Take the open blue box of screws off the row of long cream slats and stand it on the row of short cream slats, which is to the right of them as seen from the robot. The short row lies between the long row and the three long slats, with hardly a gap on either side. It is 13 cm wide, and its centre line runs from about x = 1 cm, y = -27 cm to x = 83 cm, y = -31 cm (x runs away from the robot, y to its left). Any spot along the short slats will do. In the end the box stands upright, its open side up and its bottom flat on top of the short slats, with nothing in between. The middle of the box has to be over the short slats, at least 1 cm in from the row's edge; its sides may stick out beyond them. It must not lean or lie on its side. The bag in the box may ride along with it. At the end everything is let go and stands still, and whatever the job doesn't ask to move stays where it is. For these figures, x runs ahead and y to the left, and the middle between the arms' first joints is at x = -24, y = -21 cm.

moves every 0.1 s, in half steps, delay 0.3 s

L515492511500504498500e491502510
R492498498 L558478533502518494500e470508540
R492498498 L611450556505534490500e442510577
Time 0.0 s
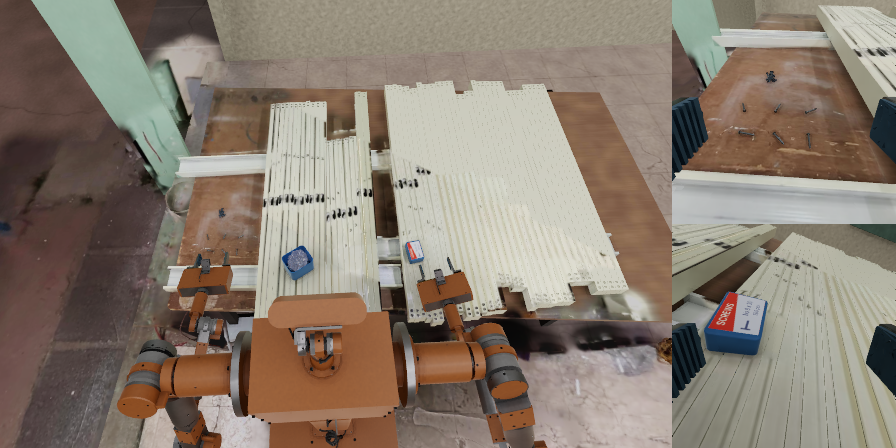C560 R581809392493533594595472517088e611793248 L388812401495537593600497506088e394806258

R494500498 L651432560502548492500e416506612
R494500498 L678426544498562498500e398494637
R494500498 L684436508494570506500e390474650
R494500498 L666458471491570516500e388454648
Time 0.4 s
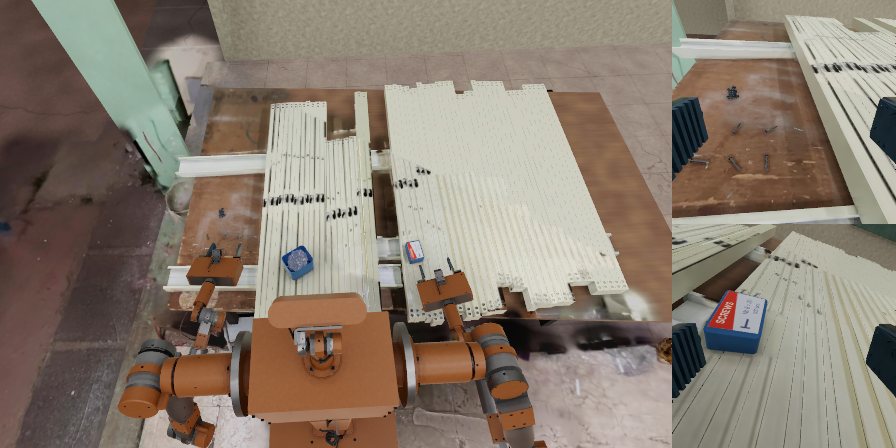C560 R581810392493533594595472517088e611793248 L406804409514535592599491488088e386807269

R494498498 L629486439487568525500e394436638
R496498498 L584510420482560531500e405426621
R496500498 L542524420484548531500e421424596
R494500498 L514528435487536527500e440436567
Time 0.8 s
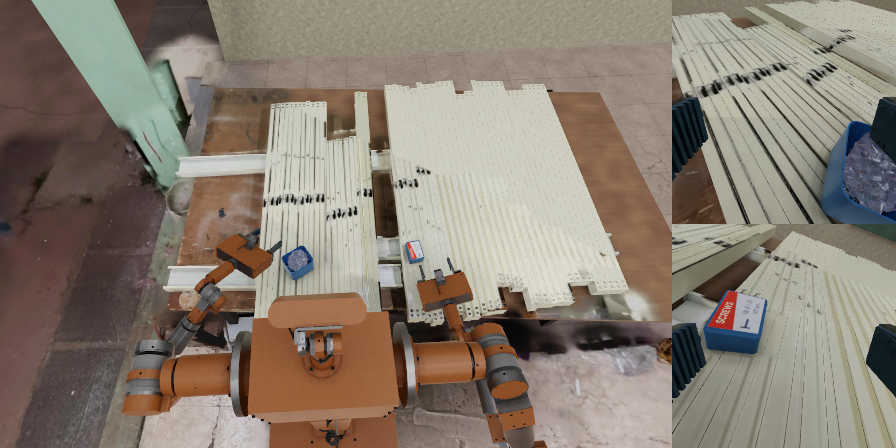C560 R581810392493533594595472517088e611793248 L440793409552541575584492446088e366802296

R494500498 L498520462491520518500e466460538
R494500498 L497508488498506506500e487486511
R494500498 L500506498
R494498498 L500506498
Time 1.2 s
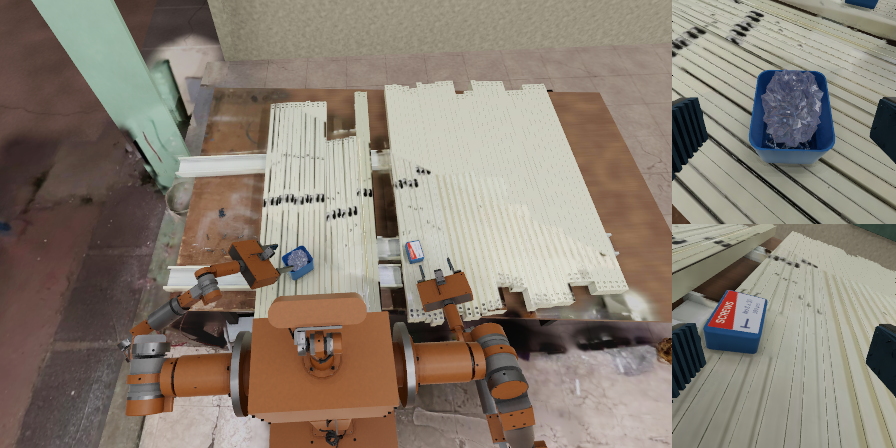C560 R581810392493534594595472517088e611793248 L453796392564562545557499418088e349787318

R494498498 L500504500
L500504500
L500504500
L500506500
L500506500
L500506500
L500504500
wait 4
L506512502
L512522507
L514524507
L514524507
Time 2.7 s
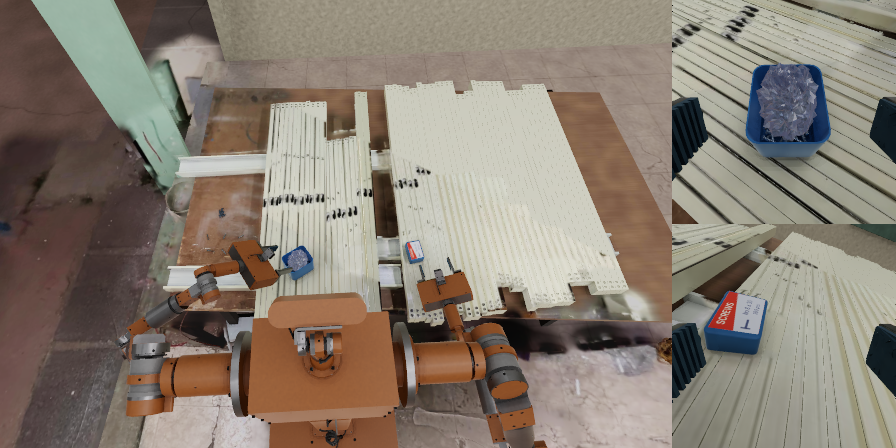C560 R581809392493533594595472517088e611793248 L452797391564564543556500417088e347786319

L514524507
L512520507
L512520507
L512522507e523518491
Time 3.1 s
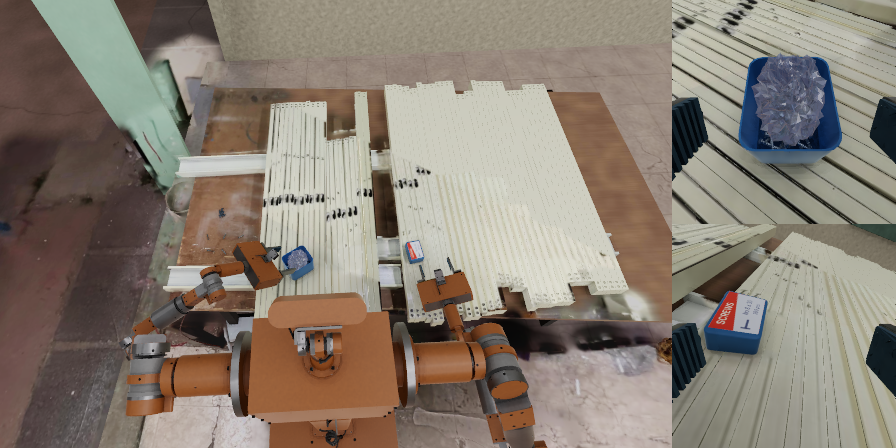C560 R581809392493533594595472517088e611793248 L455802393564564543556500417088e350788319

L508518504e521518491
L510518505
L512522509
L510518507
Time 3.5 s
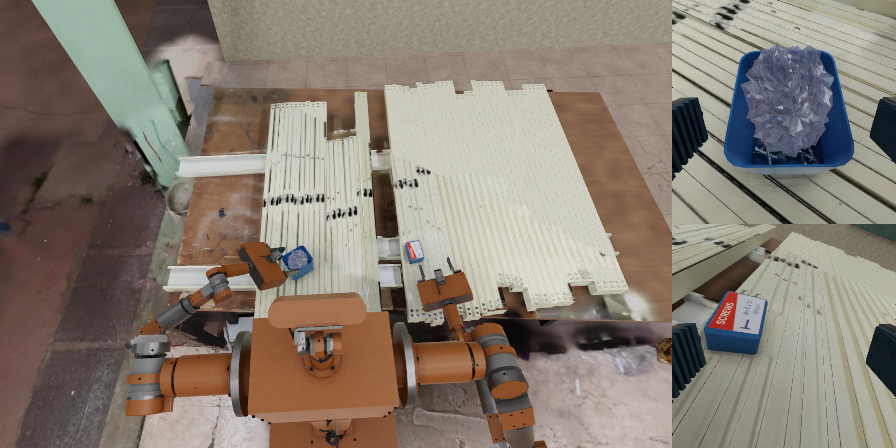C560 R581809392493533594595472517088e611793248 L458807394564564543556500417088e353790318

L510516505
L514520507
L512518507
L510518507
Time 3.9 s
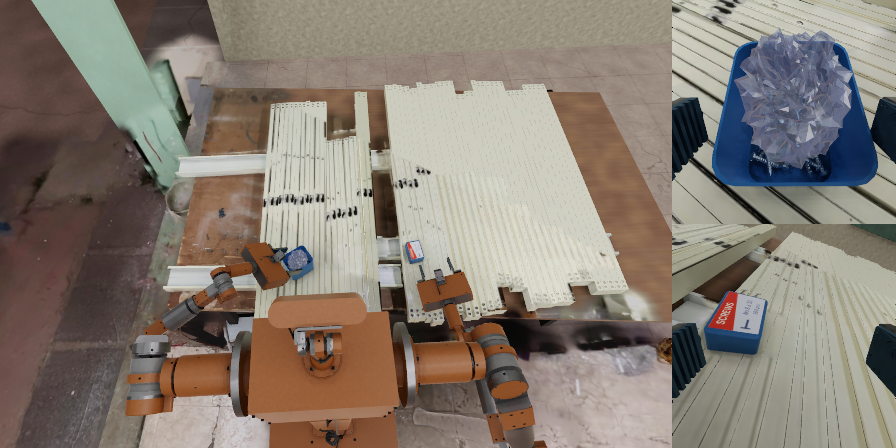C560 R581809392493533594595472517088e611793248 L459810396564564543556500417088e356792317

L510520507e523514491
L510518505e523514491
L508512502
L506510502
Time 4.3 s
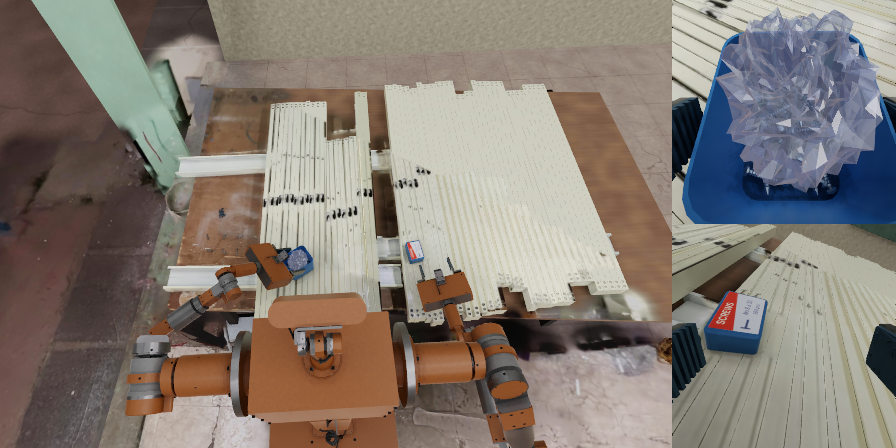C560 R581809392493533594595472517088e611793248 L462814397564564543556500417088e358794317

L504506502500500500473
L500502500500500500473
L500502500500500502483
L500502500500500502485
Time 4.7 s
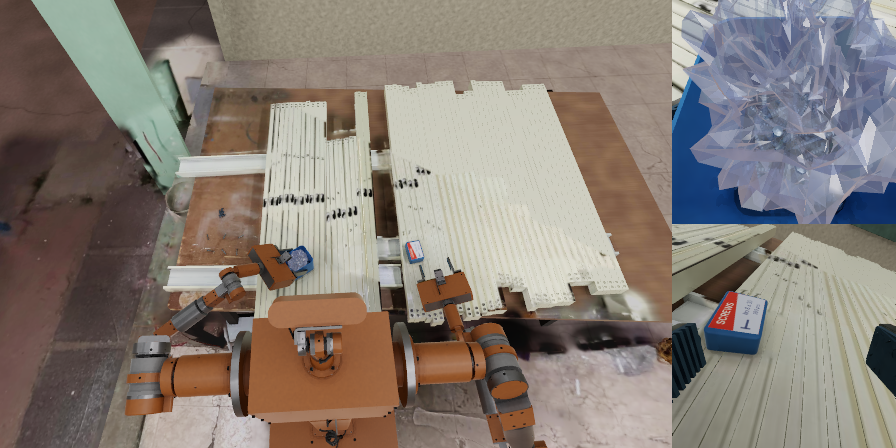C560 R581809392493533594595472517088e611793248 L463817398564564543556500417084e361795316

L500500500500500500484
L500500500500500500484
L500488500
L500476500
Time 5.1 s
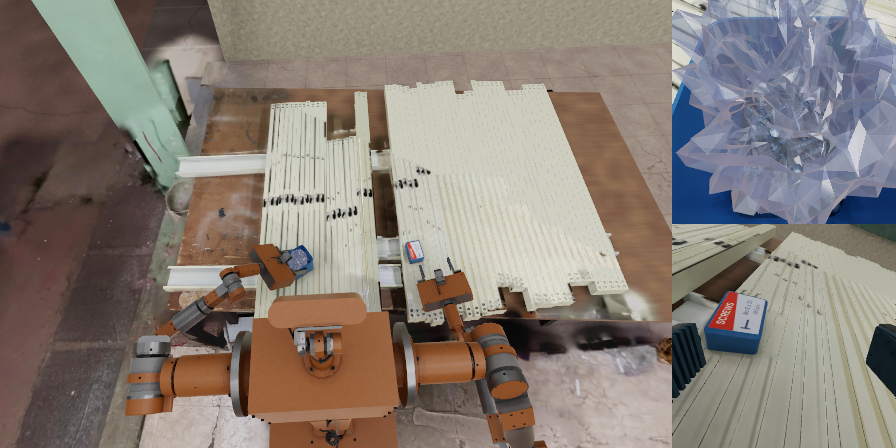C560 R581809392493533594595472517088e611793248 L463817398564564543556500417078e362796316

L500480500
L502478500
L502474500
L502470502
L500470502
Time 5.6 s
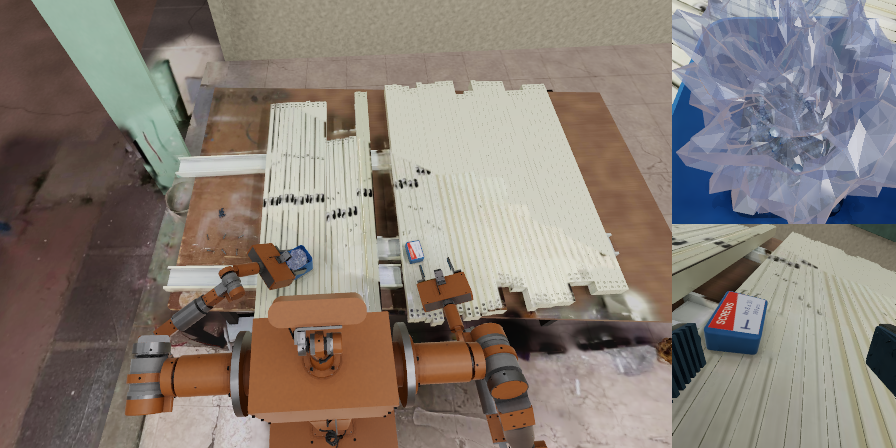C560 R581809392493533594595472517088e611793248 L463815397563565543556500417078e362795317

L500480500
L502494500
hold
hold
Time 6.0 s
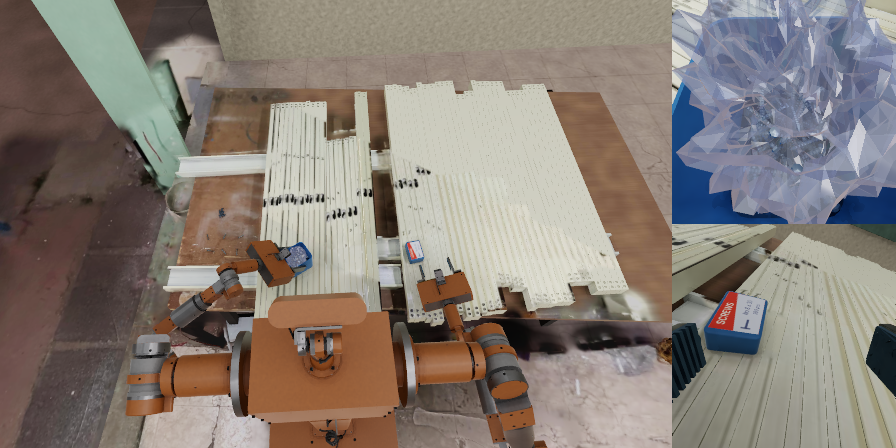C560 R581809392493533594595472517088e611793248 L463809397563565543556500417078e362794320

hold
L522504505500502498490e516504509
L581514512498510498490e560510535
L645518516498518498490e611512562
L682510512500520498490e634504571
L674498503502520500490e629494565
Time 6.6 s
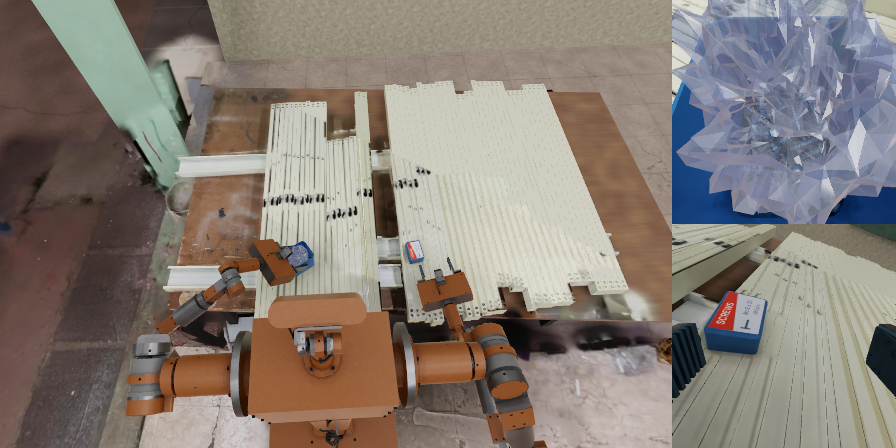C560 R581809392493533594595472517088e611793248 L467810399564565542555499416078e366794322

L616490498504516500490e586490541
L546492498502506500490e533494516
L508498500
hold
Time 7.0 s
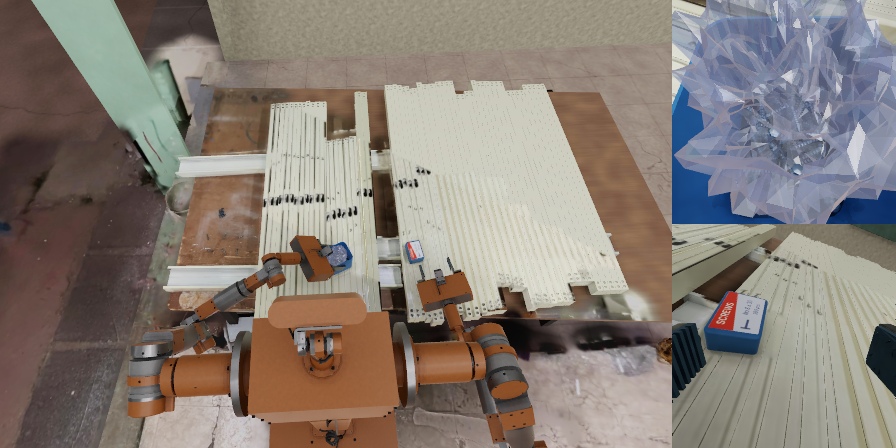C560 R581809392493533594595472517088e611793248 L502812400569565532542499409078e389795334

hold
hold
hold
L500504500
